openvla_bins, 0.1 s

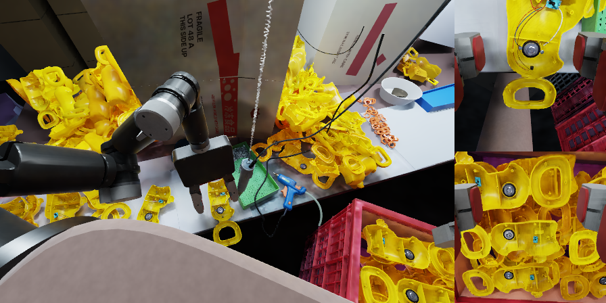R 522 207 417, 0 59 81, 93 30 -22, 106. L -34 170 661, 11 69 72, 96 -26 11, 102. Base. Head 22 54. Camera 691, -1 -59 -81

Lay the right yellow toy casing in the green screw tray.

128 128 128 128 128 128 255 129 131 130 127 128 127 246 128 128 128 128 128
